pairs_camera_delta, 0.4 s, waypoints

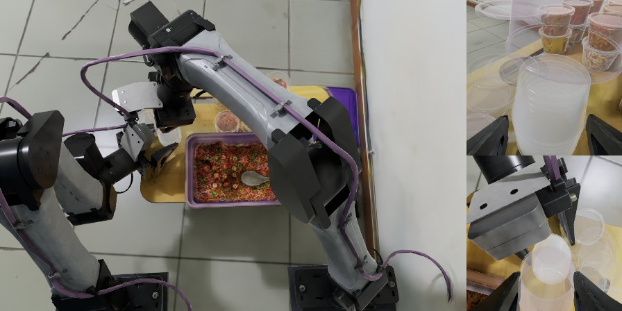R -140 -73 658, -36 39 84, -29 -91 30, 39. L -156 -42 743, 72 -53 46, 67 71 -23, 59. Camera 727, 2 -30 -95

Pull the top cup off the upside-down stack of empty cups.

R: position x=+2 y=-13 z=-18 rotation rx=-0.4 ry=-8.8 rz=+11.4 grip=-2 | L: position x=-11 y=+10 z=-6 rotation rx=+0.1 ry=+0.1 rz=+0.5 grip=+1
